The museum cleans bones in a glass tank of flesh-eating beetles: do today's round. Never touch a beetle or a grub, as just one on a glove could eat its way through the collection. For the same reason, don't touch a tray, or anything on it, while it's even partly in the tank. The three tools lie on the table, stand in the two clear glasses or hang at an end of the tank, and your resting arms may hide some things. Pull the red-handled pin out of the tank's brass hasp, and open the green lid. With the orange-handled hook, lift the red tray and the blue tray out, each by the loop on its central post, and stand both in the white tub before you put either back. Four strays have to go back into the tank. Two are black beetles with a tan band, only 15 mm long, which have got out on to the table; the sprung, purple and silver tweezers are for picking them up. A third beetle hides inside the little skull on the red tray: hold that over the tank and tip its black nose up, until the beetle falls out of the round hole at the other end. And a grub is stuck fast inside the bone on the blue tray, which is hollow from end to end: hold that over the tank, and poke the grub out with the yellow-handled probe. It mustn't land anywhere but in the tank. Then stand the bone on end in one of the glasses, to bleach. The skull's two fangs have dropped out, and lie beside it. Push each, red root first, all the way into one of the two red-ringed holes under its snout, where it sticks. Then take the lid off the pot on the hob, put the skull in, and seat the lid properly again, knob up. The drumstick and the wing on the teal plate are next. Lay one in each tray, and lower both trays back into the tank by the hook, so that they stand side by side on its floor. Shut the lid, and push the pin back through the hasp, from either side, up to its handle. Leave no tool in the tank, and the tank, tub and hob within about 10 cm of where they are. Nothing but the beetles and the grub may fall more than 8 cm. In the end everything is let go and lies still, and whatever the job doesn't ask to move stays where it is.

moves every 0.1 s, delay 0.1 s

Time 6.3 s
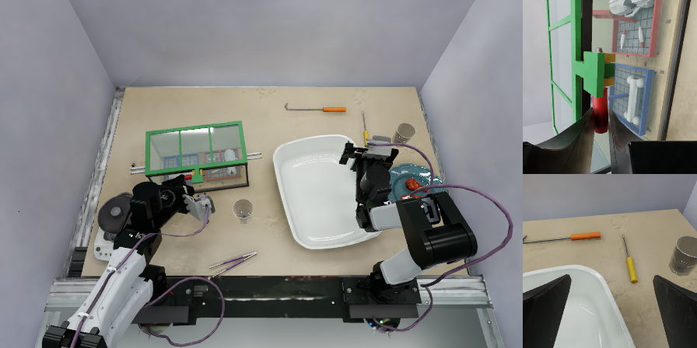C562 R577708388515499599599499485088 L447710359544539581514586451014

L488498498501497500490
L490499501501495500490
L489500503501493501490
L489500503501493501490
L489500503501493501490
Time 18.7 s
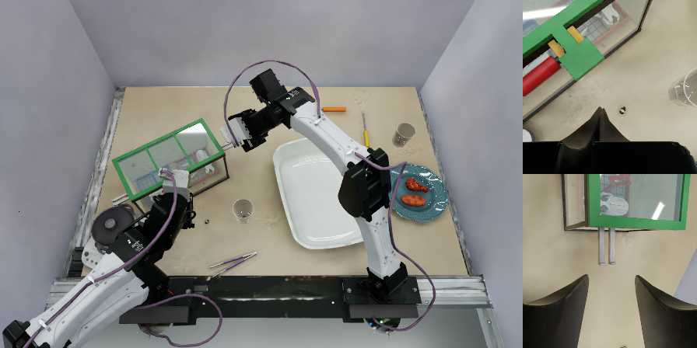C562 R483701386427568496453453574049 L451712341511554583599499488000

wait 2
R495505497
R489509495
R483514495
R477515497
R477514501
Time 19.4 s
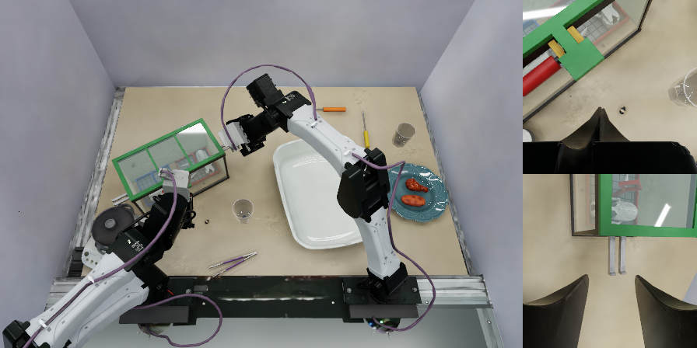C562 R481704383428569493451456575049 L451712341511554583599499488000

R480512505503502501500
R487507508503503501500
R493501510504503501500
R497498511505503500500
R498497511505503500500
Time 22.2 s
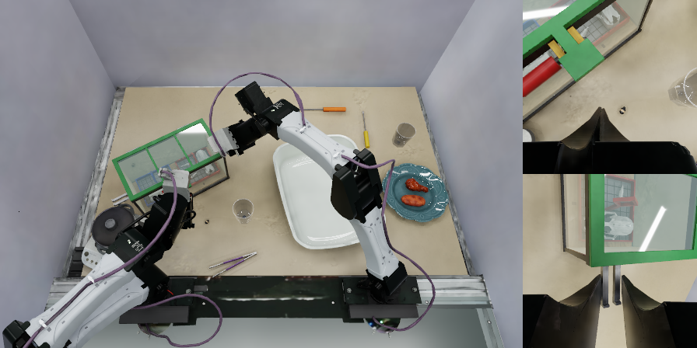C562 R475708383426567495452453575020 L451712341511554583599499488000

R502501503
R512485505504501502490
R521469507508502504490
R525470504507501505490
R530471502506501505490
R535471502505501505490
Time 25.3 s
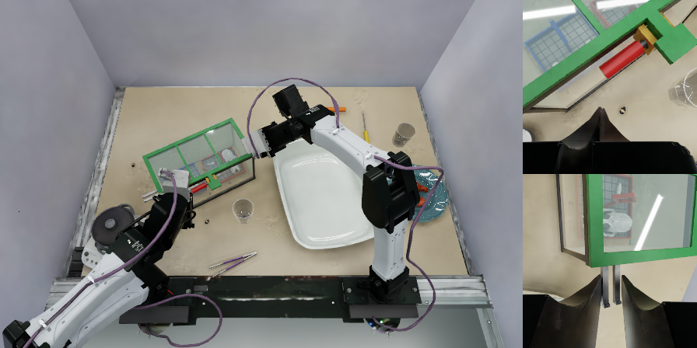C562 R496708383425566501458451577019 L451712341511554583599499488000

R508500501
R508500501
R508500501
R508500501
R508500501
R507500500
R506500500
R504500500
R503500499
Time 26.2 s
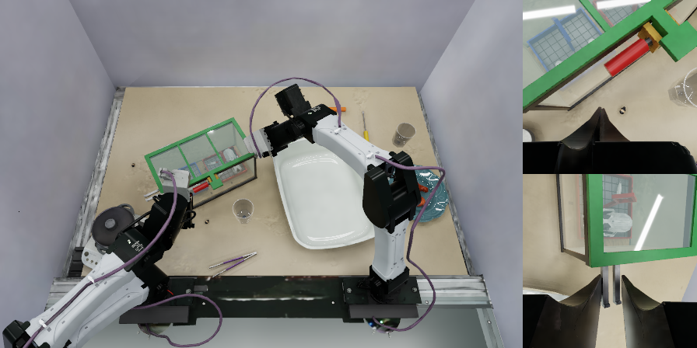C562 R497708383425566501458451577019 L451712341511554583599499488000

R502500499
R502500499
R502500499
R503500499
R502500499
R503500499
R502500499
R502500499
R502500499
R502500499 L497501508
R502500499 L495502516501499499500
R502500499 L491503523
R502500499 L491505526501500499500
R503488499502503500490 L495496526503503498500
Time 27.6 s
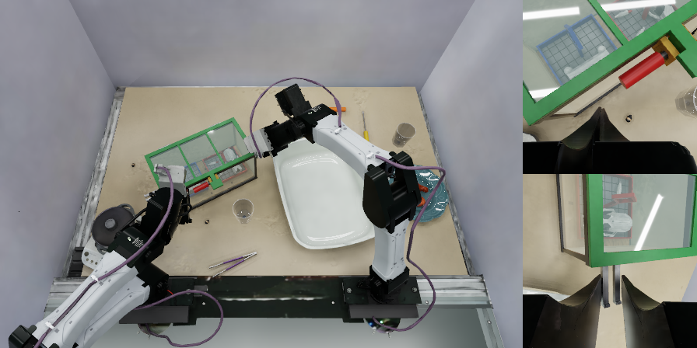C562 R497708383425566501458451577019 L448713345507554584600499492000

R503476500504505502490 L499484527506505497500
R503476500504507502490 L501481525507507497500
R499476501505507503490 L497480526508506499500
R493476502506506505490 L494479528508505500500
R489476503507505506490 L491478530509505500500
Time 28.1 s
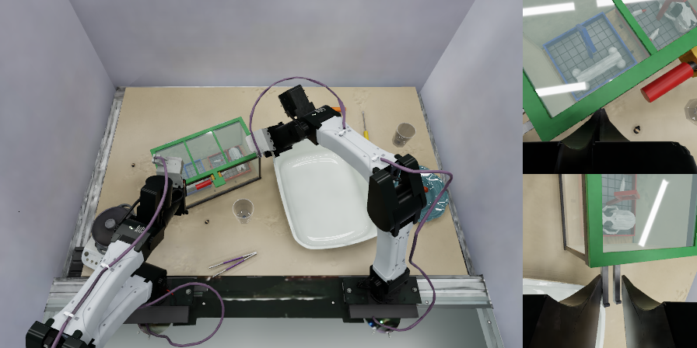C562 R502708382429570506463455582019 L446716351512556582599497488000

R486477503507504507490 L491476531509504500500
R483477504508503507490 L491473533510504501500
R480477504508502507490 L493471533511504501500
R479476504509502508490 L493470533512504501500
R477476503509499508490 L494470529512503500500
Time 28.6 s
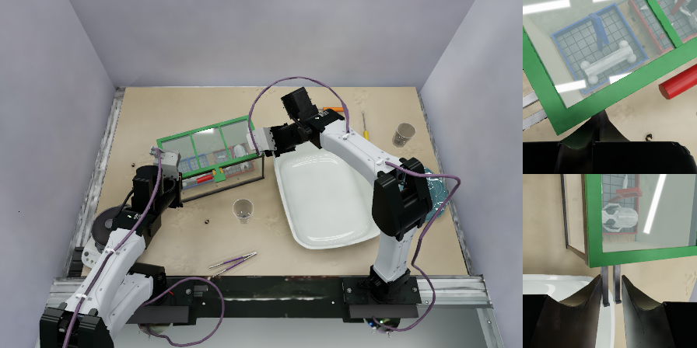C562 R505708383431571513472457586020 L442717357515558580599497483000

R476476503509497508490 L496470524512502500500
R475489503506495506490 L496480516508500501500
R474501502504494505490 L494491509505499502500
R474500502504494505490 L494491509505498502500
R474500502504494505490 L494490510505498501500
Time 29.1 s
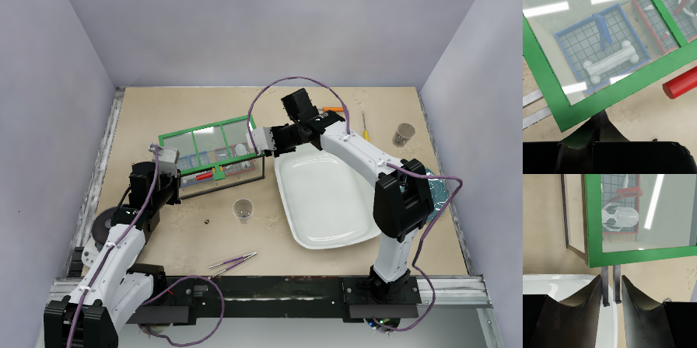C562 R505708383432572515475458587020 L441717359517558580598497481000

R474500502504494505490 L494490510505498501500
R474500502504494505490 L495490510505498501500
R474500502504494505490 L495490509505498501500
R475500502504494505490 L494490509505498501500
R477499504504495505490 L494490510505498501500
R477499504504495505490 L495490509505498501500
R478499503504495505490 L496491509505498501500
R478499503504495505490 L496491508505498501500
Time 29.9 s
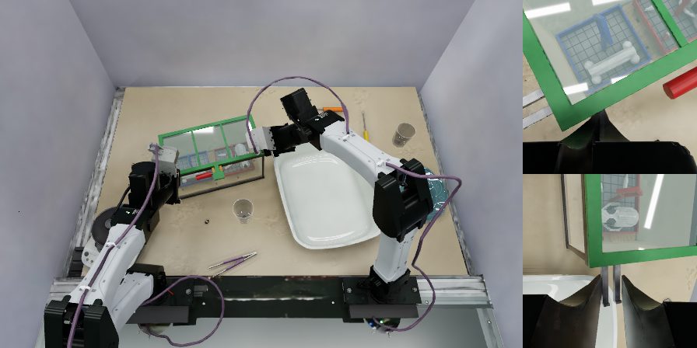C562 R505708383432572515475458587020 L441717359516558580598498481000

R479500503504495505490 L496491508504498501500
R479499503504495505490 L496491508504498501500
R479499503504495505490 L496491508504498501500
R479499503504495505490 L496491508504498501500
R479499503504495505490 L496491508504498501500
R479499503504495505490 L497491508504499500500
R479500503504494505490 L497491507504499500500
R479500503504494505490 L498491506504499500500
R480500503504494505490 L498492506504499500500
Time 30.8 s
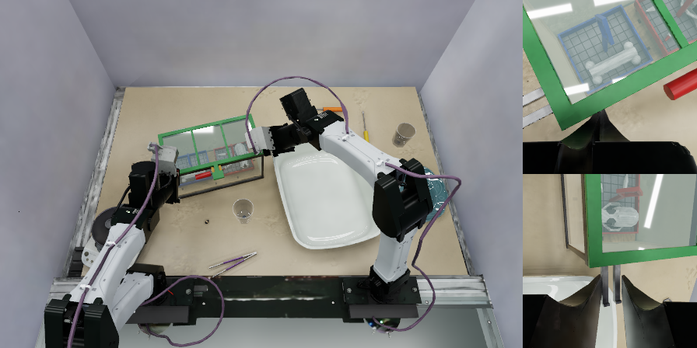C562 R504708383432572516475458587020 L440717360515557581598499482000

R480500503504494505490 L498492506504499500500
R480500503504494505490 L498492506504499500500
R480500503504494505490 L498492506504499500500
R480500503504494505490 L498492506504499500500
R480500503504494505490 L499492505504500500500
R480500503504494505490 L499492505503500500500
R480500502504494505490 L499493504
R481500502504494505490 L500494504
R481500502504494505490 L500494503
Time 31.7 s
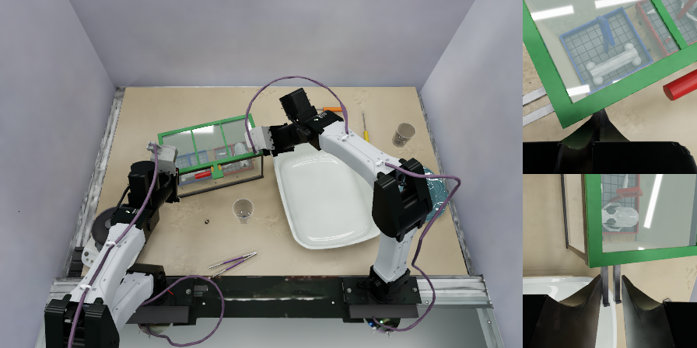C562 R504708383432571516476457587020 L440717360515556581599499483000

R481500502504494505490 L501494503
R481500502504494505490 L501494503
R481500501504494505490 L501495503
R481500501504494505490 L501494503
R481500502504494505490 L501494503
R481500501504494505490 L501494502
R481500501504494505490 L501495502
R481500501504494505490 L501495502
R481500501504494505490 L501495502
R485498501504494504490 L506492492503501499500
R489497500504494503490 L511490481503501498500
R499490500503498502490 L513487481507504502514
R509483500503502501490 L513492482507507506506
R509483500503501501490 L511508483505511513506
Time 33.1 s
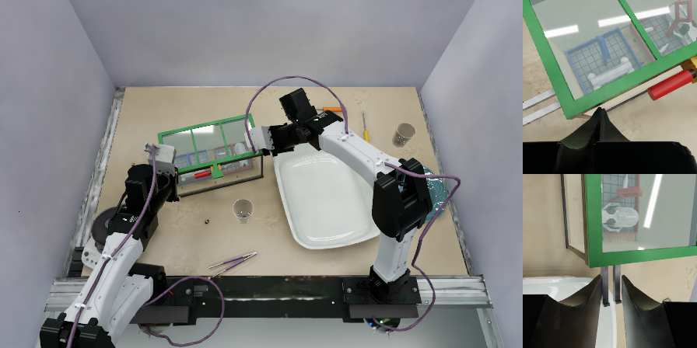C562 R504708383432571516476457587020 L441708360515545588598502482005

R506483498 L509518484503514518500
R501492498501499501490 L511518484506519524506
R497501498500499501490 L513512486510522527506
R497501498 L517509487513525529507
R497500498 L520509487514527531500
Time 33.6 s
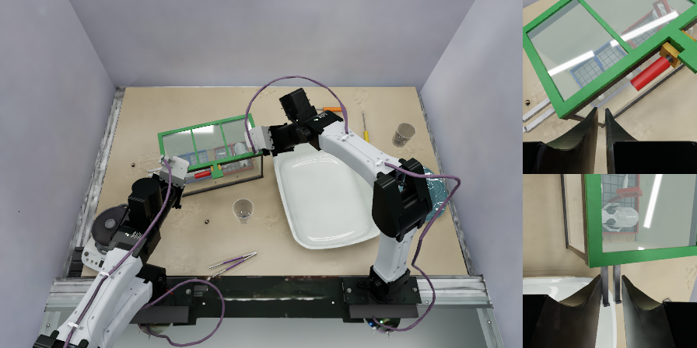C562 R504708383432571516476457587020 L444706357520536591593523470008

R497500498 L520509487514528532506
R497500498 L519509488514528533500
R497500498 L519510488514528533507
R497500498 L522511488514528533505
R497500498 L522513487514528533507
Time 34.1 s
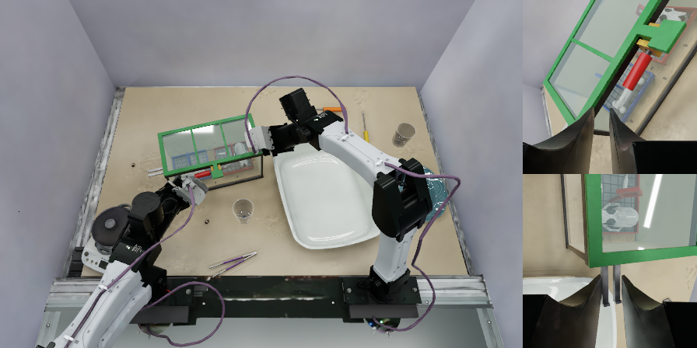C562 R504708383432571516476457587020 L448701356534522591564565460017

R498500498 L521513488513528533500
R498500499 L519518487510526530505
L519523487506524527500
L517525487502520521500
L515527488498517516500
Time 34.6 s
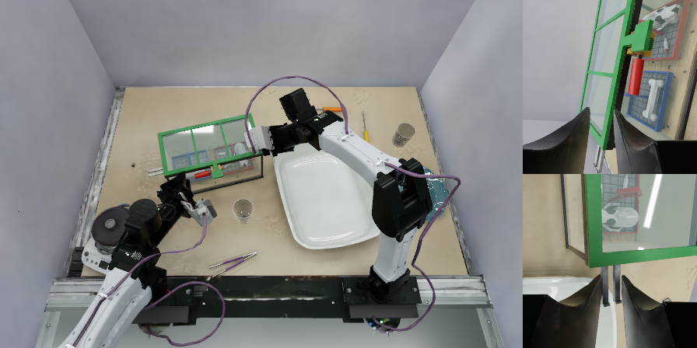C562 R504708383432571516476457587020 L452698354548517586528590467024

L512526489495513510500
L510527489493510506500
L508531491490507505500
L506535493488504504500
L505535493488504503500
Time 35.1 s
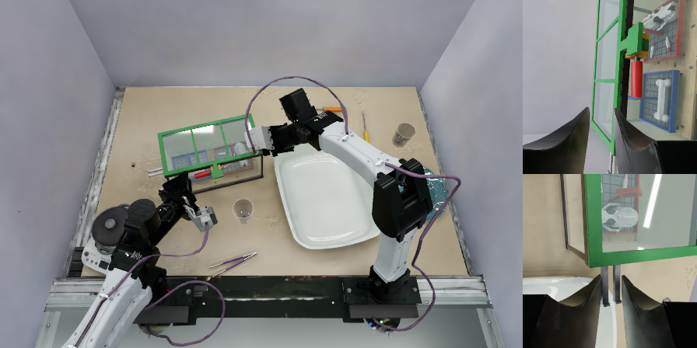C562 R504708383432571517476457587020 L454697354552517584516594471024

L505534493488504503500
L506531491489504502500
L505529492489503502500
L505529492489503501500
L505529491489504501500
L505529491489504501500
L506529491489504501500
L505529491490503501500
L505529491489503501500
L505529491489504501500
L505528491490504501500
L506528491490504501500
L505528492490503501500
L505528492490503501500
L506528491490504501500
L500500500500500500500
hold
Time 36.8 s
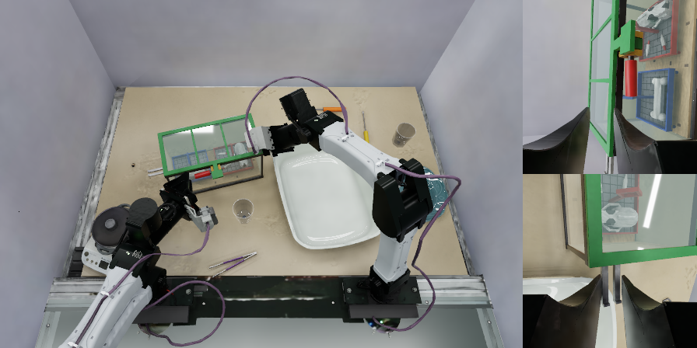C562 R504708384432571517477457587020 L454699354552519583515594470024

hold
L502507498497501500500
L503511497495502500500
L503511496495502500500
L502509497496502500500
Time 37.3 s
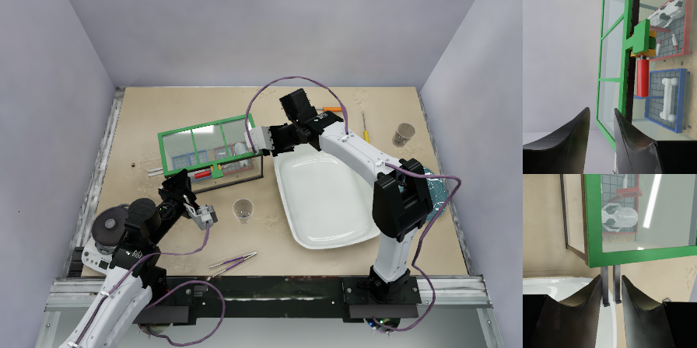C562 R504708384432571517477457587020 L453696355551515585515595474024

L501503499498501500500
L500501500500500500500
L502501499
L502503499
L503507498497502500500
L504509497496502500500
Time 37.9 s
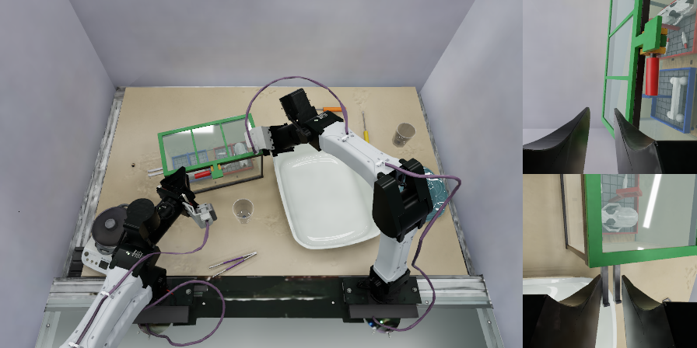C562 R504708384432571517477457587020 L452694356549512586516596478024

L504509497495502500500
L504510497495502501500
L504510497495502501500
L504510497495502501500
L504510497495503500500
L505510497495503500500
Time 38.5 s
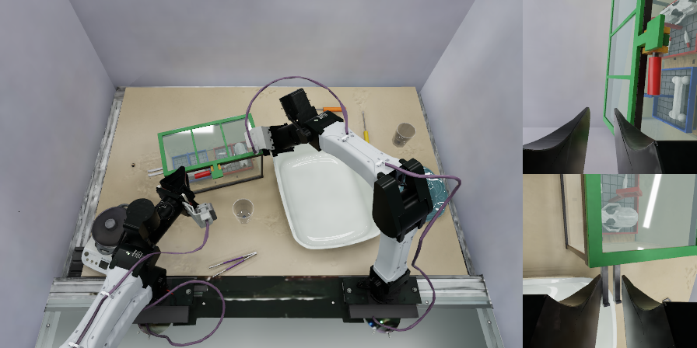C562 R504708384432571517477457587020 L452694356549511587516596478024

L505510496495503500500
L505510497495503500500
L505510497495503500500
L505510496495503500500
L505510496495503500500
L505510496495503500500
L505510496495503500500
L505510496495503500500
L505510496495503500500
L505510496495503500500
L505510496495503500500
L505510497495503500500
L504509497496502500500
L504507498496502500500
L504506498497502500500
L503505498497502500500
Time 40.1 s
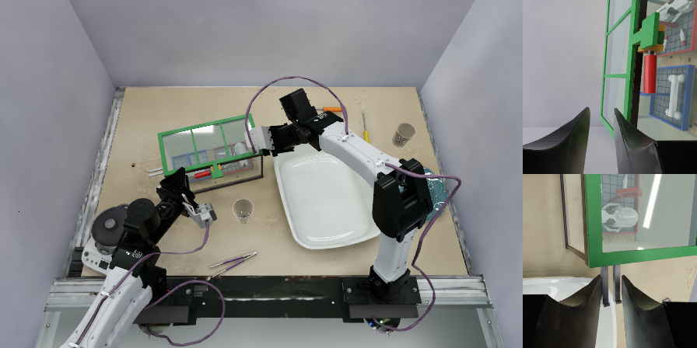C562 R504708384432571517477457587020 L452695356548513586516596476024

L503505498
L503504498
L504503498
L504503498
L504503498
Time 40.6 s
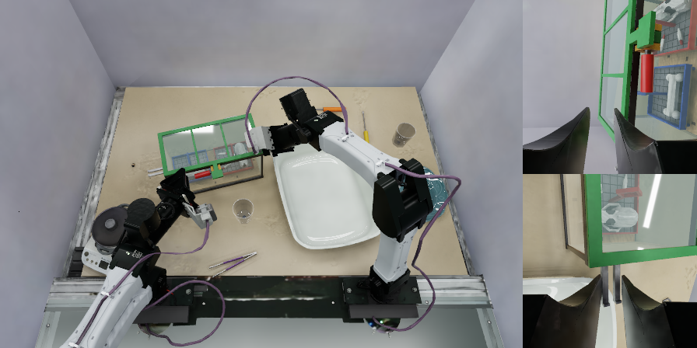C562 R504708384432571517477457587020 L452696356549514586515596475025

L504502499
L504502498
L504502498
L504502498
L504502498
L504502499
L504502498
L504502498
L504502498
L504502498
L504502498
L504502498
L504502499
L503501499
L502500500
hold
L505514498495502500500
L510528497490503500500
L513532497489504500500
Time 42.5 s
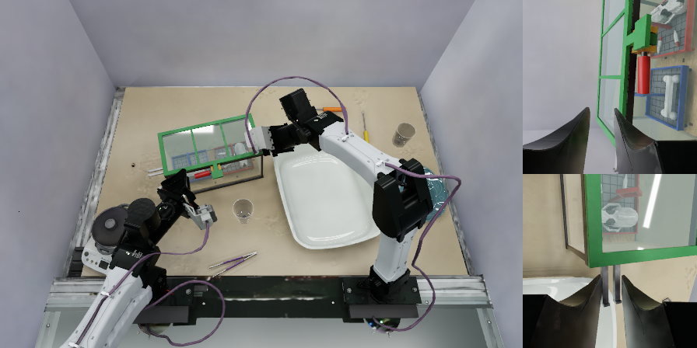C562 R504708384432571517477457587020 L453696355550515585515595474024

L515535498488505500500
L511533498490504500500
L508530498491503499500
L506522497494502499500
L505514497497502499500
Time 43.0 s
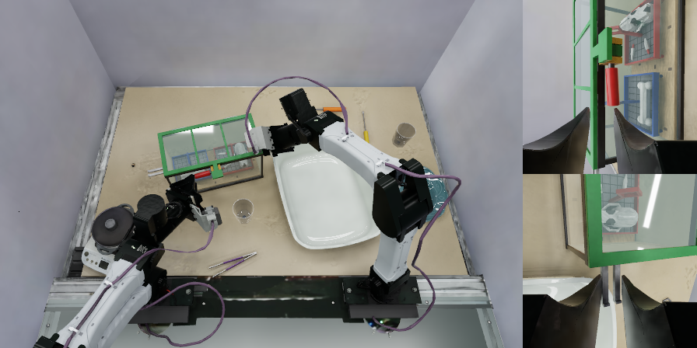C562 R504708384432571517477457587020 L456705355553526580512592462024

L503508498
L500505498
L500505498
L501505498
L500507499
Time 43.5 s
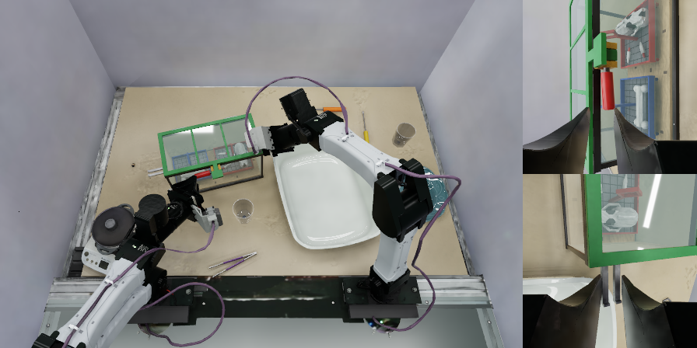C562 R504708384432571517477457587020 L458705355555526579512591461024

L500508499
L499507499
L499506499
L499506499
L499507499
L499507499
L499507499
L499507499
L499507499
L499507499
L499506499
L499506499
L500506499
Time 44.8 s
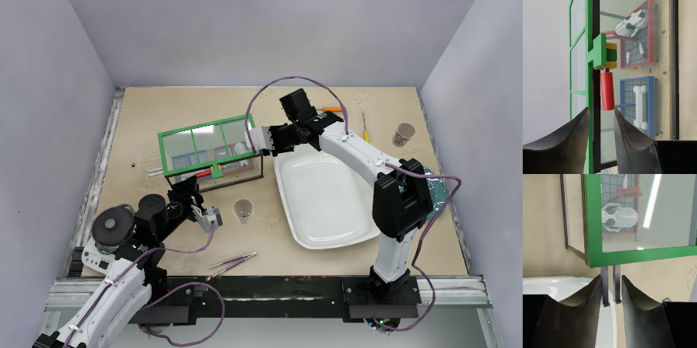C562 R504708384432571517477457587020 L458705355556526579512591461025

L500506499
L500506499
L500505499
L500504499
L500503499
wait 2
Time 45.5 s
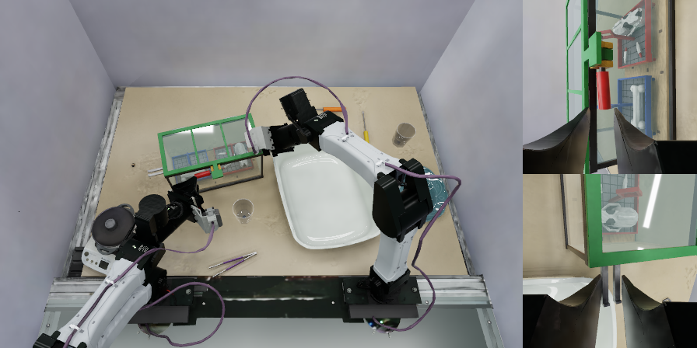C562 R504708384432571517477457587020 L458706355555527579512591460025

hold
L501500506501498501500
L502499513503497501500
L505491520505496499500
L507482525507496497500
L507477523508497496500
L506474522509497496500
L505486512505500498500
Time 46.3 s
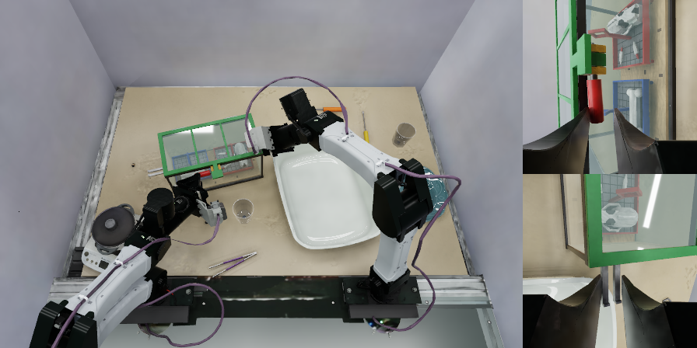C562 R504708384432571517477457587020 L459711360553530579512590458025

L504496504502501500500
L503494501
L503494501
L503494501
L502494501
L502494501
L503494501
L503494501
L503494501
L502494501
L502494501
L503494501
L503494501
L503494501
L502494501
L502494501
L503494501
L503494501
L503494501
L502494501
L502494501
L503494501
L503494501
L503494501
L502494501
L502494501
L503494501
L503494501
L503494501
L502494501502501500494
L502494501503501500494
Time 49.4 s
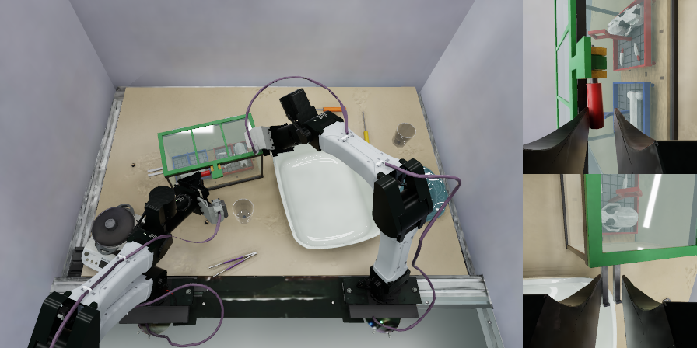C562 R504708384432571517477457587020 L459711361553530579513590458024

L502494501502501500489
L503496500502502501489
L503497500501502501490
L503498499501502501492
L503498499501502501495
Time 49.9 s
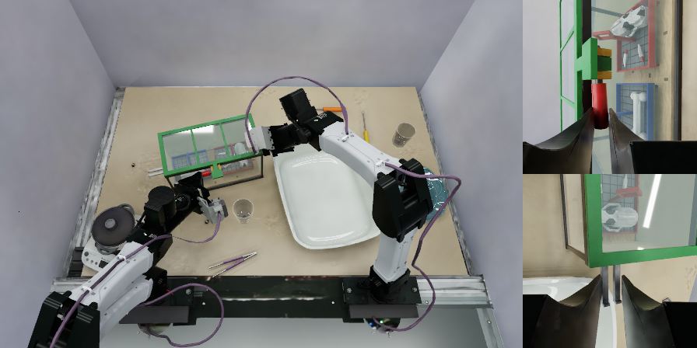C562 R504708384432571517477457587020 L460710361554528580513590459015

L503498499501502501495
L503498499501502501504
L503498499
L503498499
L503499499
L502499500
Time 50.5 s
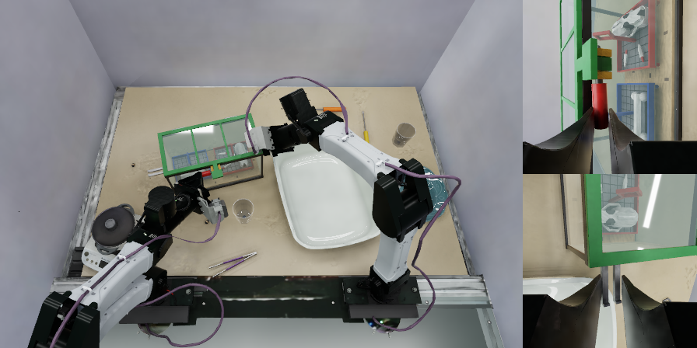C562 R504708384432571517477457587020 L460710361554528580513591460015

hold
hold
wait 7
L496500497499501500490
L491501494498501500490
L488502492
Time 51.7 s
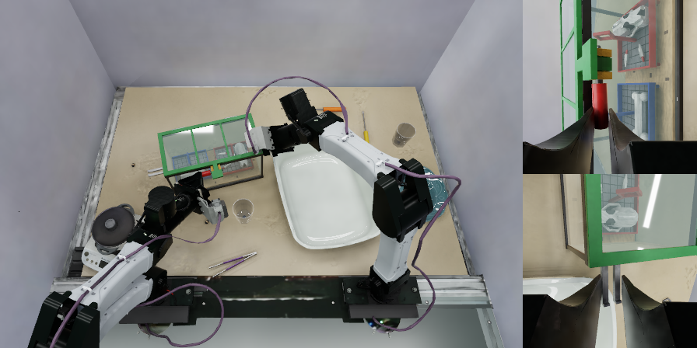C562 R504708384432571517477457587020 L459710361554528580512591460014

L486502491
L486503492
L486503492
L486504492
L486504491
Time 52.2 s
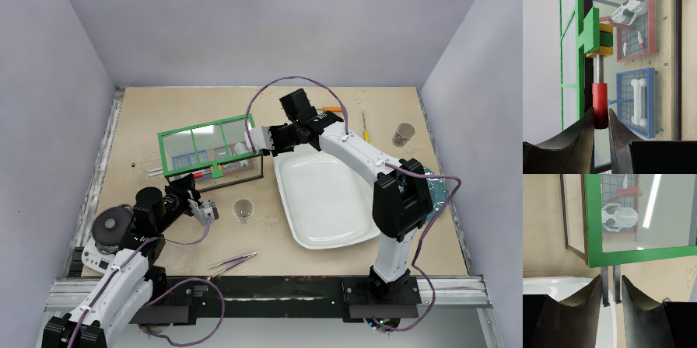C562 R504708384432571517477457587020 L453709359554529579513590459014

L487504492
L487505492
L490508496
L493508499499499502490
L496508500
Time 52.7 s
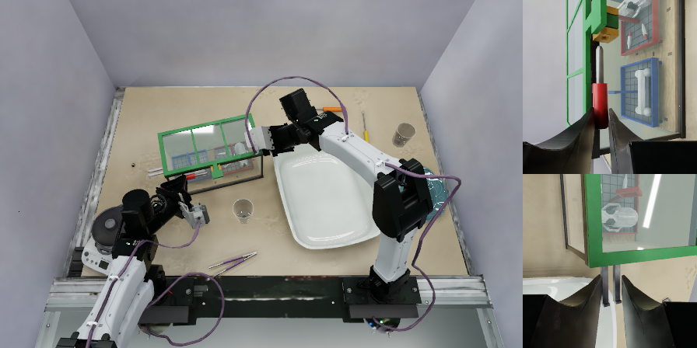C562 R504708384432571517477457587020 L449707358556526578512591461014

L496506500
L495505500
L495504501500497501490
L495505501499497501490
L495505501499497501490
L495504501500497501490
L495504501
L495504501
L495504501499497501490
L495504501500497501490
L495504501
L495504501
R500500500500500500529 L493503491499495500490
R500500500500500500529 L491501481499494499490
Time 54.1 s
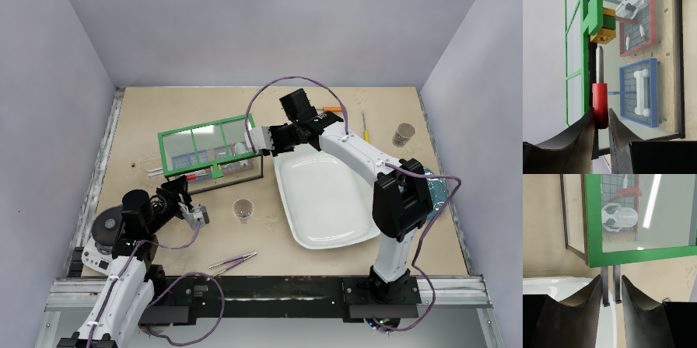C562 R504708384432571517477457587020 L450708357557527578511591460014

R508472500505499503526 L492491477499492496490
R516437502512498506500 L493481479500490494490
R524424500513498507500 L491486485493484489490
R531419497513498507500 L488488489489479485490
R528438501509502508500 L482480492489472480490
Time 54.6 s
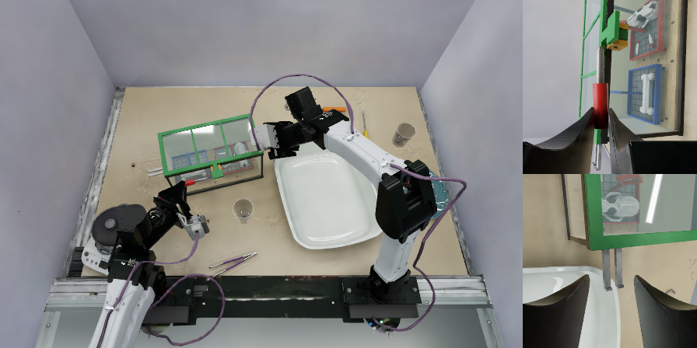C562 R509704384433571519480457588047 L451701350556519581518592466014

R523464504504505508500 L476474493490467478490
R522494520498513507505 L473477496488464478490
R524515534495519507505 L469480498487461478490
R526516550496527511508 L466479498487459477490
R528517560497532513505 L465477497488457477490
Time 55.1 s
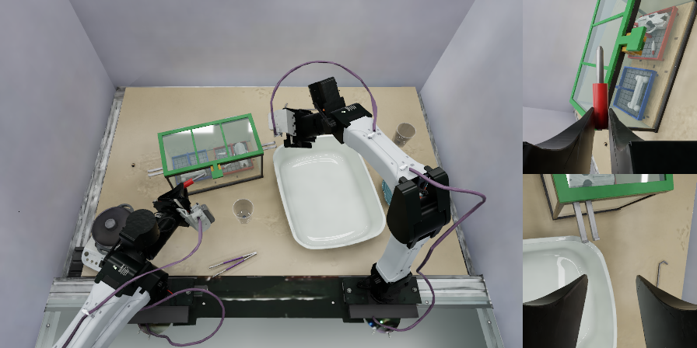C562 R520701390433569529497459591052 L452694346541520589545580461014

R529504569500535515508 L465471494490455475490
R528488577505536517505 L464466492492453474490
R529485579506537517508 L464466491493453475490
R530483580507538517505 L463469490494454476490
R532485579506539517508 L464472489495456479490
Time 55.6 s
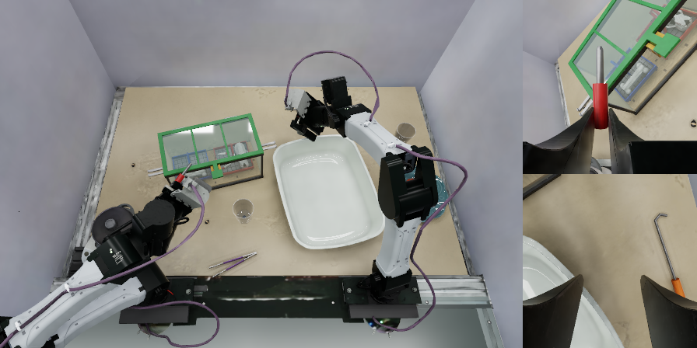C562 R533715412443566550542471586062 L448685343513529595576558472014

R533488577505539517505 L465474488497459480490
R535493574503539516507 L467475487497462482490
R537497570501539515505 L468475487498464484490
R537496567501539514507 L470482487497465484490
R537495565501538513505 L472489487496465484490
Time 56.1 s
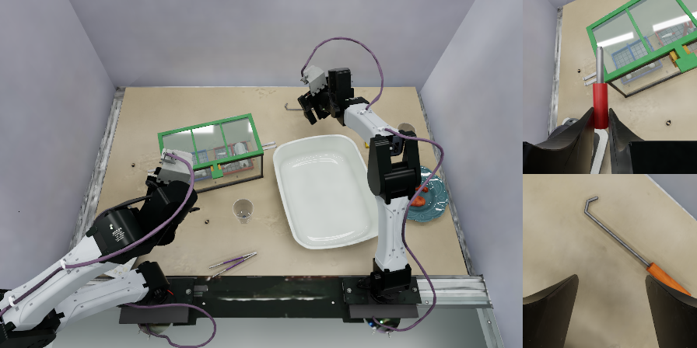C562 R545725436463563568580485558072 L444677341486540591594535499014

R534492555501534511505 L471511488495465487490
R530491545500530510500 L470527489495465489490
R524489531500523507500 L476545494496468488490
R519486522501517505500 L483556499498471486490
R513482512502510502500 L488569502498473486490
